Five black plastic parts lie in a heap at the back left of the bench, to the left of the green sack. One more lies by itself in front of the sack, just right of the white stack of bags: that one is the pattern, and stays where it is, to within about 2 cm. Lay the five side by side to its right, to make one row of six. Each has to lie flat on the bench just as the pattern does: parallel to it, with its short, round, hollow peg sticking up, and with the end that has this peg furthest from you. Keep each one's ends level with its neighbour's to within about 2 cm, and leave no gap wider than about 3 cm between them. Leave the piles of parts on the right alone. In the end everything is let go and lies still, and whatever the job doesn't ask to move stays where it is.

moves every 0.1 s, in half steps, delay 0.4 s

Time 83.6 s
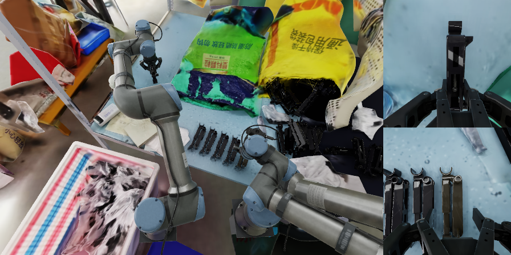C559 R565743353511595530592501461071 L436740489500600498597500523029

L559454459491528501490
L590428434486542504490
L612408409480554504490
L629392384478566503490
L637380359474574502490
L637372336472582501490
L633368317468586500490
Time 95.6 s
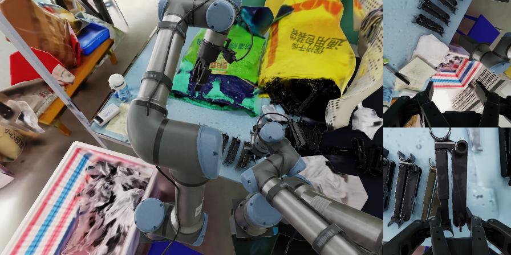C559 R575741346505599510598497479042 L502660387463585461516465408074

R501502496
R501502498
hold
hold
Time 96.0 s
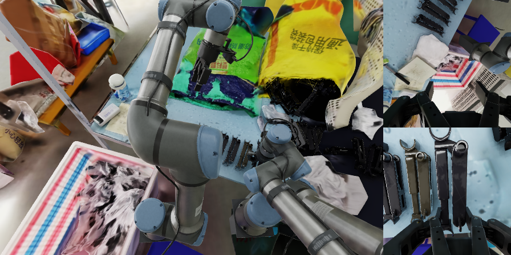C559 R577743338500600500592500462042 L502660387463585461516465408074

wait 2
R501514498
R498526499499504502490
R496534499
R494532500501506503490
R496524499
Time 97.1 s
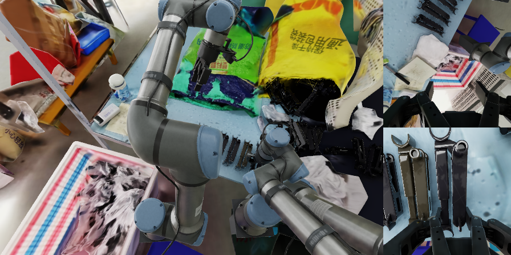C559 R576749338499600501591501459042 L502660387463585461516465408074

R500508500499500502514
R500504500499500502508
R500500500500500500508
hold
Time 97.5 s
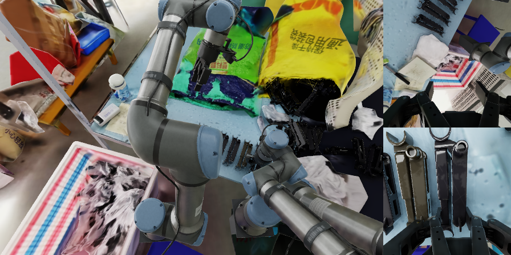C559 R576752338499600501591501459042 L502660387463585461516465408074

R500486500
R501476498
R500464500
R499466502
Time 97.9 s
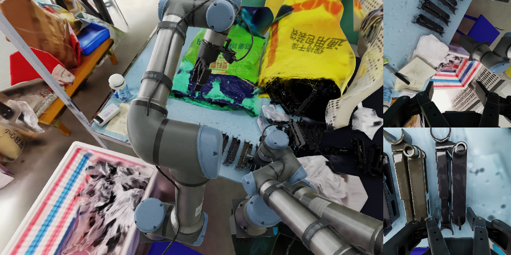C559 R576752338498600501591502459051 L502660387463585461516465408074

R499468502
R499470502500500500520
R500468500500500500520
R499464502500500500519
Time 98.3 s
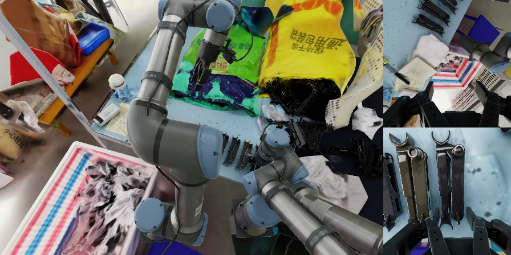C559 R576748338499600501591501459050 L502660387463585461516465408074

R500464500500500500506
R499466502
R500480500
R499492502
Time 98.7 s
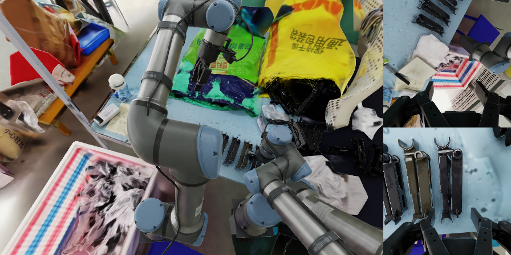C559 R576744338499600501591501459065 L502660387463585461516465408074

hold
hold
hold
hold
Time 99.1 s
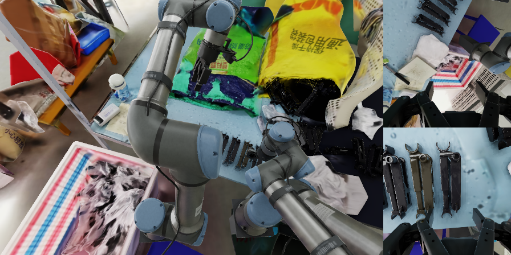C559 R576738338499600501591501459071 L502660387463585461516465408074

hold
hold
hold
hold
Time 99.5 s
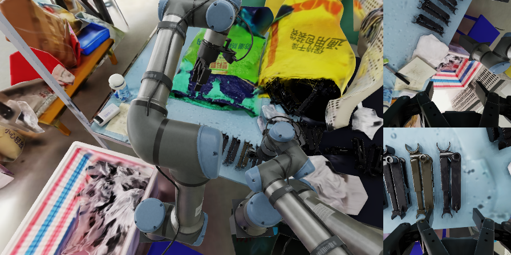C559 R576738338499600501591501459071 L502660387463585461516465408074

hold
hold
hold
hold
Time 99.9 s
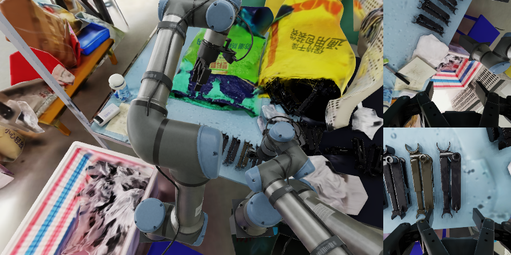C559 R576738338499600501591501459071 L502660387463585461516465408074

hold
hold
hold
hold
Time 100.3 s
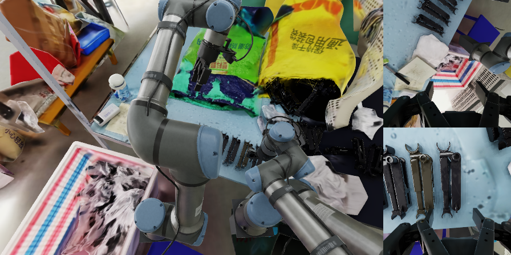C559 R576738338499600501591501459071 L502660387463585461516465408074

done
